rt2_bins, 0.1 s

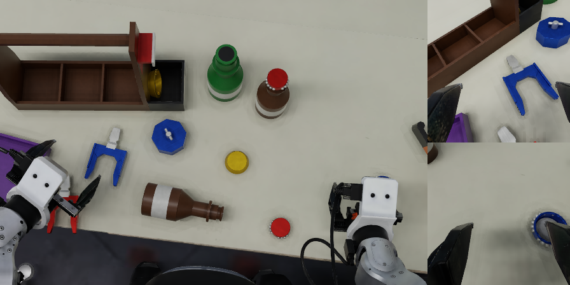R 266 -201 49, 77 6 -64, 4 -100 -4, 64. L 255 236 77, 78 -36 -51, -50 -85 -16, 82. Camera 80 3 967, 25 3 -97, 11 -99 0

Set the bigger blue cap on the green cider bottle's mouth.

0 126 118 125 124 134 125 54 128 128 128 128 128 128 0
